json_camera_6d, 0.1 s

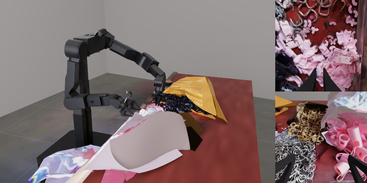R -8 132 1740, 86 48 -19, -37 32 -87, 100. L 146 98 2033, -8 98 19, -91 -15 39, 12. Camera 819, 0 -94 -34
{"right": {"position": [-0.008, 0.132, 1.740], "rotation": [0.355, -0.821, -0.448, -0.373, 0.315, -0.873], "gripper": 0.100}, "left": {"position": [0.146, 0.098, 2.033], "rotation": [-0.412, 0.143, -0.900, -0.908, -0.150, 0.392], "gripper": 0.012}}

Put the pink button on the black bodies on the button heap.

{"right": {"position": [-0.008, 0.132, 1.740], "rotation": [0.355, -0.821, -0.448, -0.373, 0.315, -0.873], "gripper": 0.099}, "left": {"position": [0.151, 0.092, 2.033], "rotation": [-0.403, 0.145, -0.904, -0.913, -0.137, 0.385], "gripper": 0.025}}
